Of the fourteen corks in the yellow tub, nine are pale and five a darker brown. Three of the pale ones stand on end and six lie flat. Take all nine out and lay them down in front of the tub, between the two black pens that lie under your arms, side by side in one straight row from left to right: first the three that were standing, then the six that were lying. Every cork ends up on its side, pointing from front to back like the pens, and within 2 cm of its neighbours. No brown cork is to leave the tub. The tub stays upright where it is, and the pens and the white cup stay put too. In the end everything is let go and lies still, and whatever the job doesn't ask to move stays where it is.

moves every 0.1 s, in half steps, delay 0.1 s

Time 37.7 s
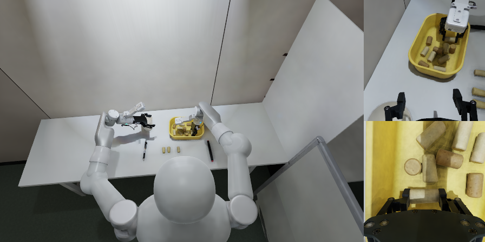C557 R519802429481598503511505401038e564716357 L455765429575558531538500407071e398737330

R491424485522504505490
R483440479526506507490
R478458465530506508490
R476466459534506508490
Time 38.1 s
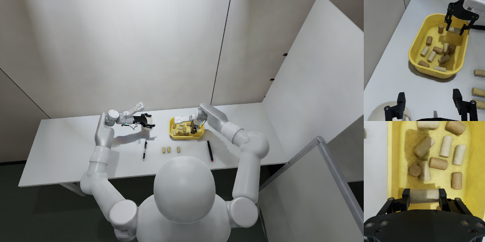C557 R517789426478595520505522403038e579705354 L455765429575558531538500407071e398737330

R466484434526506507490
R456496418520508507490
R447524403488502499490
R448548395458498492490
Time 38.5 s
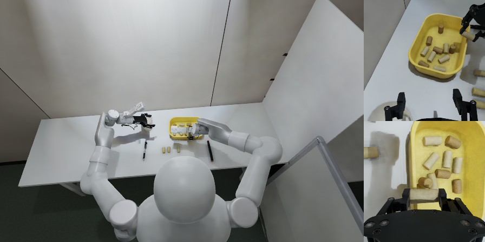C557 R511788413477591535498536407038e590705350 L455765429575558531538500407071e398737330

R458560430454498490490
R474574455456496490490
R491566483474498493490
R498550498492500498490
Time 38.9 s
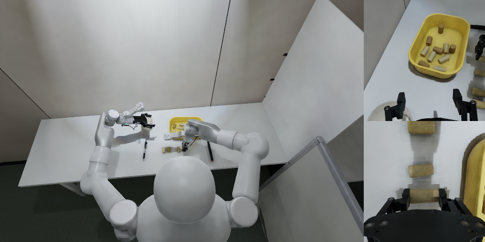C557 R503801398482598506502506400038e578708354 L455765429575558531538500407071e398737330

R502534502e498526502
R502524502
R498508502500502500514
R500502502500500500506
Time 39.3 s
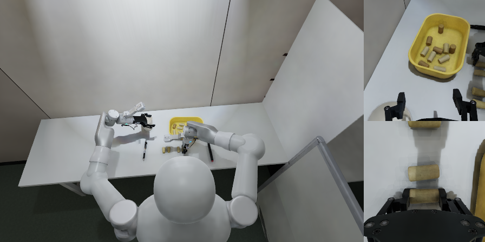C557 R503807398482598504502504400038e576712355 L455765429575558531538500407071e398737330

hold
hold
hold
hold
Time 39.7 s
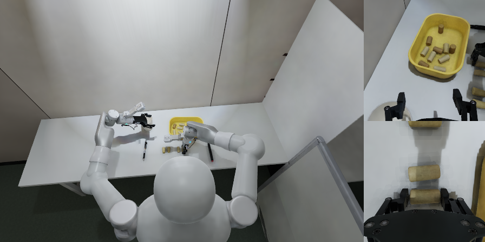C557 R503808398482598503502504400044e576712355 L455765429575558531538500407071e398737330

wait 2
R500476502502502500500
R500454502
R495434516516512507481
R492424530531522514481
R490440532533524520487
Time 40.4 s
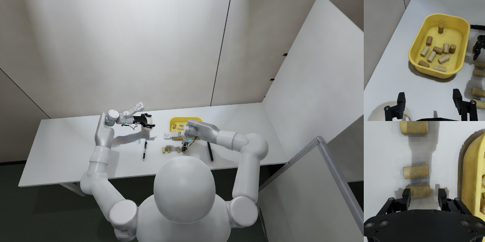C557 R503798401481597513496513401033e580710354 L455765429575558531538500407071e398737330

R488460529529526524500
R490476536525532527500
R488476545522534529500e531556486
R485484563504540532500e502540496
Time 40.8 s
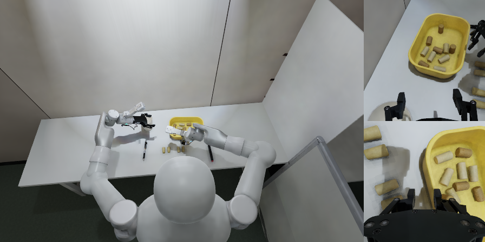C557 R501789410471587540471532410025e589719351 L455765429575558531538500407071e398737330

R481484583490546536500
R486496581473540525500
R487510561461526512500
R491518550464518502500
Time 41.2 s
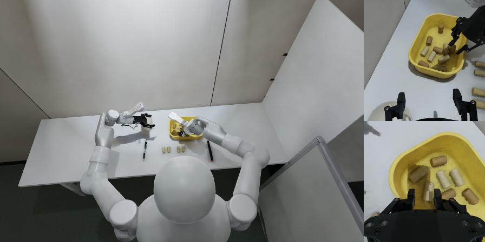C557 R497788424466586538443513419025e584724353 L455765429575558531538500407071e398737330

R496526542466514498500e405462525
R501542526478508497500e429478514
R507544522494506498500
R506534504
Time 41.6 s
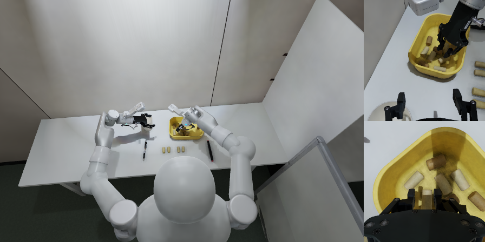C557 R496794431468592523437497423025e568720357 L455765429575558531538500407071e398737330

R502514498
hold
hold
R500510500
R500518500498500498500
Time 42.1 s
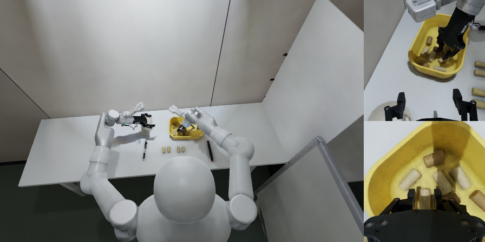C557 R496798431468592523436497423025e567722357 L455765429575558531538500407071e398737330

R500530498
R500534500
R502534498
R502530498
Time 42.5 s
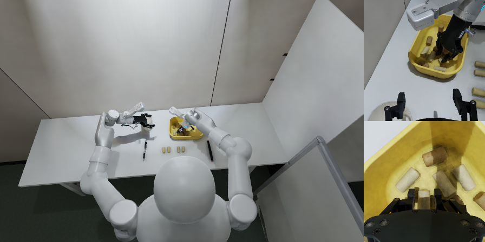C557 R496803431469593522436497423025e565724357 L455765429575558531538500407071e398737330

R500522498e490498501
R500516498e490494501
R504508502
R502504502
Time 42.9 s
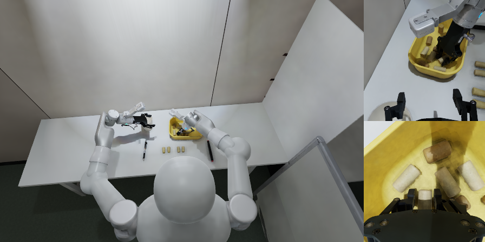C557 R496807431469593521436496423025e564724357 L455765429575558531538500407071e398737330

R500502500498500500475
R500502500498500500475
R502502500500500500483
R502500500500500500483
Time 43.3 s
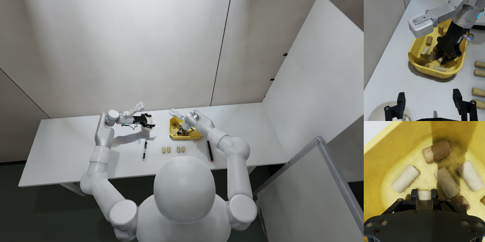C557 R496807431469593521436496423017e563724357 L455765429575558531538500407071e398737330

R500500500500500500483
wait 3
R500478498
R502456498500502500490
R504430492502510502490
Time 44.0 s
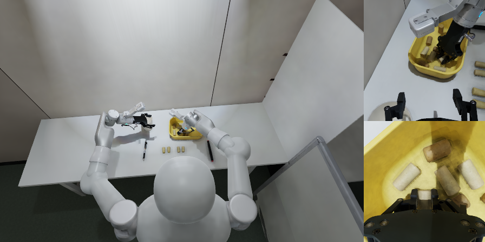C557 R497805431470593521436496423017e565723357 L455765429575558531538500407071e398737330

R509420484502516502490
R507434476500516504490
R505450474502516506490e544480492
R510468470502518504490e544478492
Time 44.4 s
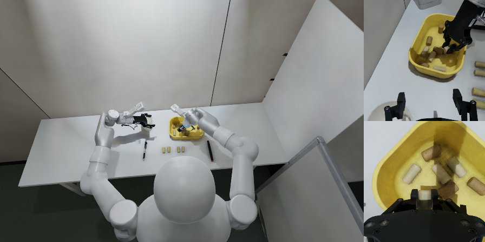C557 R498792427471592525427495432017e573720356 L455765429575558531538500407071e398737330

R517474473502520500490
R516480465502524502490
R518482461504528504490
R525492447502536506490
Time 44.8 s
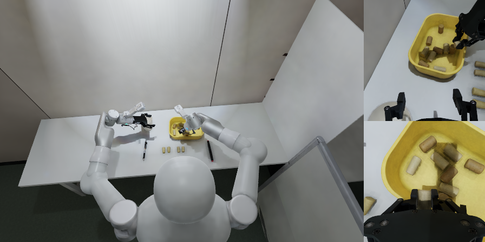C557 R502787421474592531416495445017e582718354 L455765429575558531538500407071e398737330

R529500437502544506490
R532524430502546506490
R530546428502546506490
R525572439500536504490e523560481
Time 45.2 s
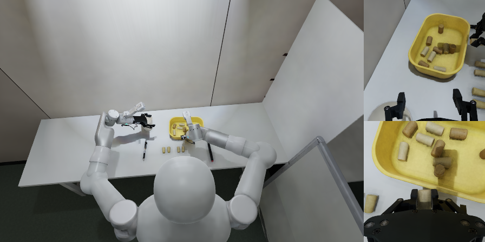C557 R508789410482590541403492476017e591720350 L455765429575558531538500407071e398737330

R516584455498524502490e511568485
R508572472498512502490
R503552486
R500534494
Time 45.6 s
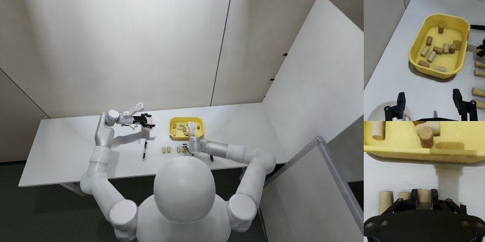C557 R511803403487589543401491490017e593730348 L455765429575558531538500407071e398737330

R502526498
R500512500500502500514
R500506500500502500508
R498502498500500500506
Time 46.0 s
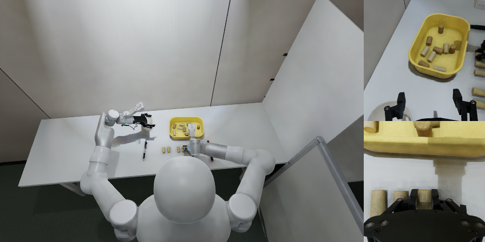C557 R512807402487589543401490491021e593732347 L455765429575558531538500407071e398737330

hold
hold
hold
R498478502
R500458502
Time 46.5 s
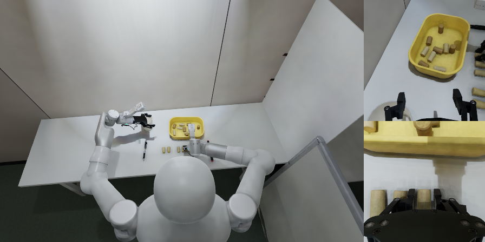C557 R512807402488590543401491491025e593732347 L455765429575558531538500407071e398737330

R497422520506498500525
R500404534510496499525
R496408566510492495517
R497424590508488492500e471472518
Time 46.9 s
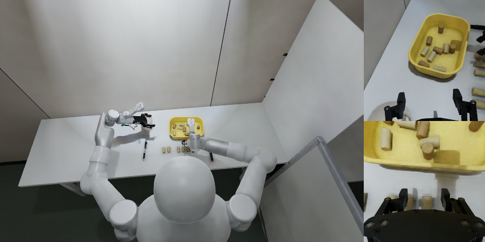C557 R511793406488588545401493488047e592726349 L455765429575558531538500407071e398737330

R495464596497486490500e449486525
R495500590485488489500
R496528572478490491500
R501538560476492491500
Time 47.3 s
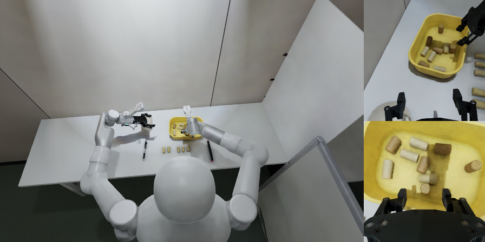C557 R510788424490591539403499477049e582723353 L455765429575558531538500407071e398737330

R504546536482496493500
R501544520492500498500e460534504
R504530508e484530499
R498512498
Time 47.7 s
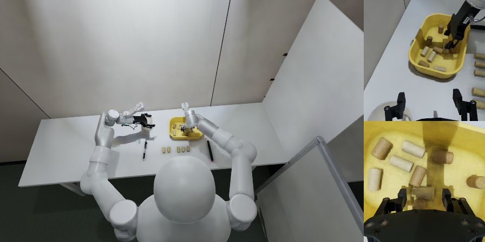C557 R510797430493595530403501474049e571725356 L455765429575558531538500407071e398737330

hold
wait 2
R500508500498502500500
R500518500
R498530500496502500500
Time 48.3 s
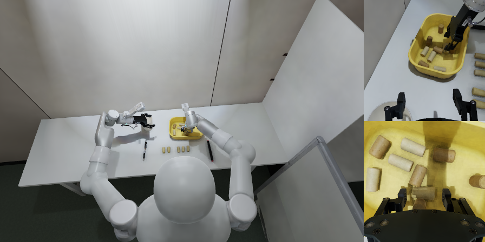C557 R510798430493595529403500475049e570727356 L455765429575558531538500407071e398737330

R500536500
R502534498
R502530498e492526496
R500522498e492522496
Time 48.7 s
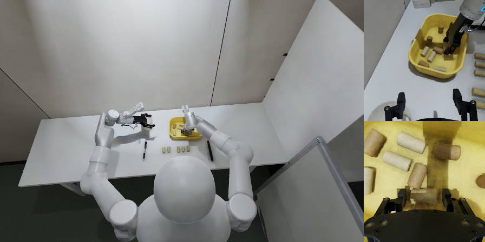C557 R510804431493596528403500475049e569730356 L455765429575558531538500407071e398737330

R496518496
R498508500
R500506500
R500504500498500500460
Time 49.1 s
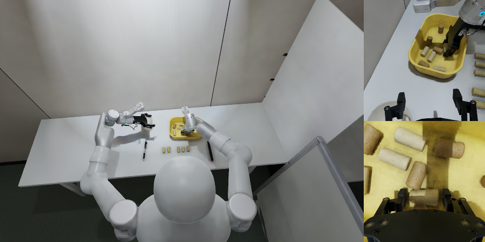C557 R510807430493596527403500475049e568732355 L455765429575558531538500407071e398737330

R500504500498500500460
R498502500500500500462
R500500500500500500463
R500502498500500500463
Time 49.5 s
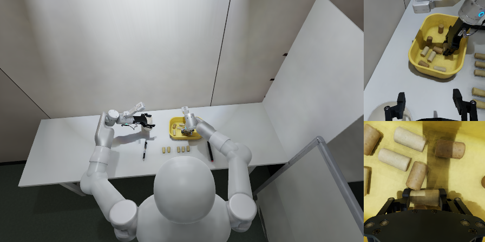C557 R510807430493596527403500475038e567732355 L455765429575558531538500407071e398737330

hold
hold
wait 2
R502474500
R502446500
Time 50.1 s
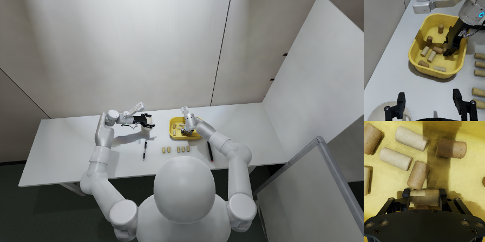C557 R510807430493596527403500475038e568732355 L455765429575558531538500407071e398737330

R496402502506496500490
R492378500508492502490
R481380489522478503490
R473392477536464502490
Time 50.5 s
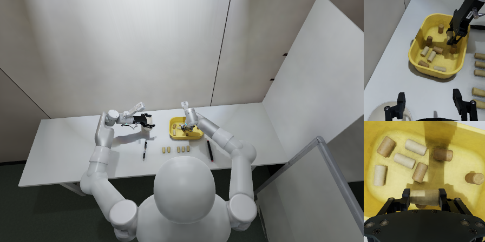C557 R510789429492595530404501471038e573726355 L455765429575558531538500407071e398737330

R462438456538450500490
R457472450538444498490
R455514437524440493490
R457530436515440489490e529490490
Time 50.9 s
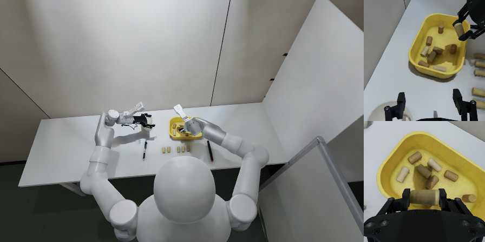C557 R503778422479584549420514441038e586724352 L455765429575558531538500407071e398737330

R465538444505446486490e510470499
R472534454501452484490
R476532463495458484490
R474532465489460485490
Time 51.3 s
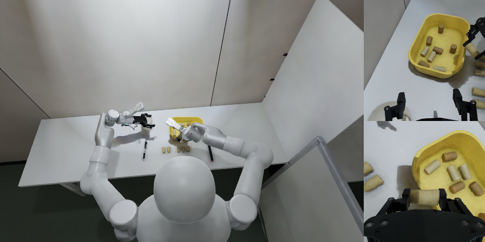C557 R496786411469585542450522417038e588721351 L455765429575558531538500407071e398737330

R477530473487462487490e463438514
R481530477487464487490e455436514
R485530481485464485490
R483534477481462485490
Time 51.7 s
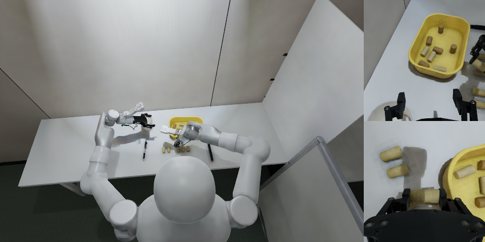C557 R491793403467592522477515404038e580712354 L455765429575558531538500407071e398737330

R483538479479462487490
R485540481477462487490
R489540487482472491490
R490538493488482493490
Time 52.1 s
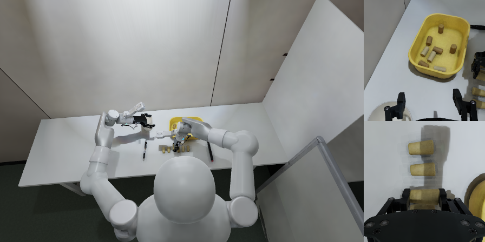C557 R487801398473596498505499400038e567708357 L455765429575558531538500407071e398737330

R498534496492490496490
R496524498
R498512500500500500514
R496504498500500500506e504514500
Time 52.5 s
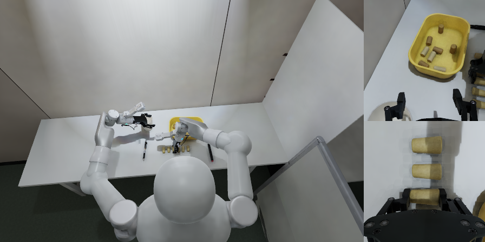C557 R487807397475597492511495401038e561711357 L455765429575558531538500407071e398737330

Re504510500
R496498498
hold
hold
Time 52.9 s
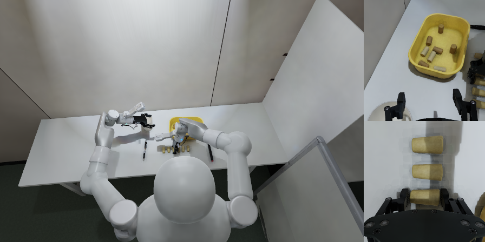C557 R487808397475597492511495401044e561713357 L455765429575558531538500407071e398737330

hold
hold
R500472504502502500500
R502448506502506502500
R505420526508526506500
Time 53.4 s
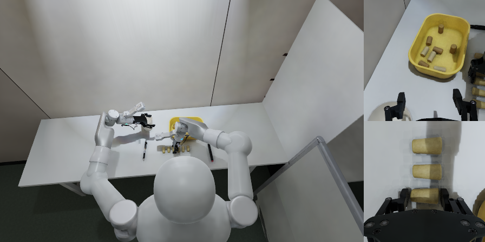C557 R487804398475597493510495401044e563711357 L455765429575558531538500407071e398737330

R510406545512544509500
R513422553513550511500
R511450551513552513500
R512478541511546511500
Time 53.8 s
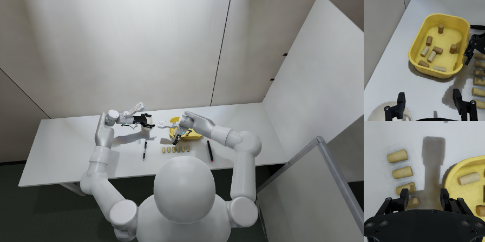C557 R489788408470595511478504403044e571708356 L455765429575558531538500407071e398737330

R508490532509540511500
R504498528507536510500
R506502528508536508500
R506506530508536508500e506518498
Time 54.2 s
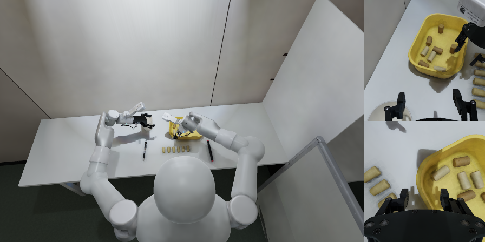C557 R492786416470591528449509415044e578717355 L455765429575558531538500407071e398737330

R506508530508536508500e502504500
R518508543512542507500
R514514545512546509500
R515522549513554511500
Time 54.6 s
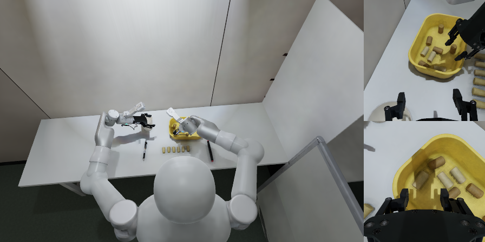C557 R494787425474586543425511435044e577721355 L455765429575558531538500407071e398737330

R513524555515562513500
R513528557513564515500
R513530557513564515500
R515528555513562513500
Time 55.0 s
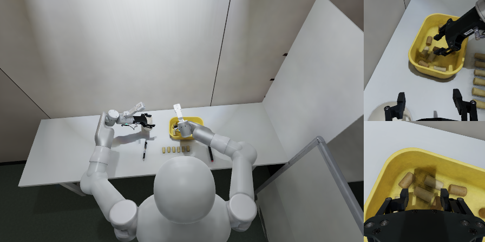C557 R498790438491578562403508476044e571730355 L455765429575558531538500407071e398737330

R513528551513558511500
R508524538510542509500
R505524524506530506500
R505514512504516502500
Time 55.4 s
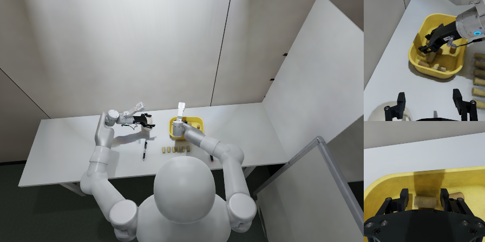C557 R501795448509572568401501512044e558736355 L455765429575558531538500407071e398737330

R500506500
hold
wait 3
R500512498
R500522498498500500500
